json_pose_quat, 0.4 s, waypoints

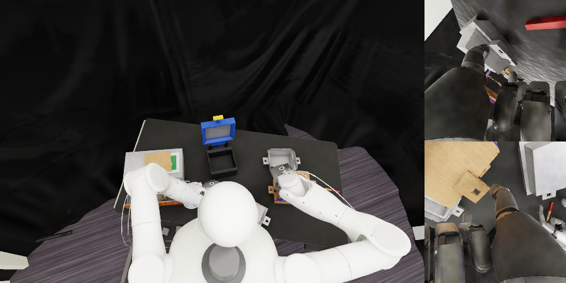R 393 -270 171, -1 -18 -98, -100 4 0, 55, tips -47 -66 205, -45 -133 203, -23 -72 106, -6 -78 95, 15 -80 89. L 326 -49 51, -30 -58 -76, 89 -45 -1, 54, tips -50 67 200, -48 134 201, -18 76 104, 0 81 93, 21 83 87. Camera 10 32 1243, 48 1 -88, 2 -100 0
{"right": {"position": [0.393, -0.270, 0.171], "rotation": [0.066, 0.690, -0.718, 0.064], "gripper": 0.055, "thumb": [-0.047, -0.066, 0.205], "index": [-0.045, -0.133, 0.203], "middle": [-0.023, -0.072, 0.106], "ring": [-0.006, -0.078, 0.095], "little": [0.015, -0.080, 0.089]}, "left": {"position": [0.326, -0.049, 0.051], "rotation": [0.177, 0.799, 0.491, -0.299], "gripper": 0.054, "thumb": [-0.050, 0.067, 0.200], "index": [-0.048, 0.134, 0.201], "middle": [-0.018, 0.076, 0.104], "ring": [0.000, 0.081, 0.093], "little": [0.021, 0.083, 0.087]}}

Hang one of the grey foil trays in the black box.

{"right": {"gripper": 0.057}, "left": {"position": [0.324, -0.051, 0.049], "rotation": [0.176, 0.804, 0.486, -0.295], "gripper": 0.057, "thumb": [-0.049, 0.068, 0.200]}}
